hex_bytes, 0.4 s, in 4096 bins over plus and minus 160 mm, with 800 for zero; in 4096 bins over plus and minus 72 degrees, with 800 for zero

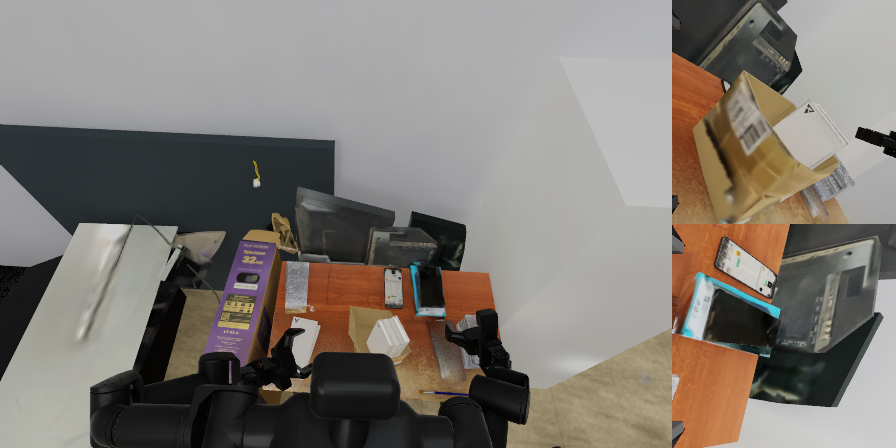R 388 1113 427, -13 56 82, 98 -6 20, 107. L -59 1174 367, 84 21 51, 28 62 -73, 107. Camera 1310, 1 82 57, 100 -1 0

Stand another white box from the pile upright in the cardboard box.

80080080080080080000066391B642A346534CB00A
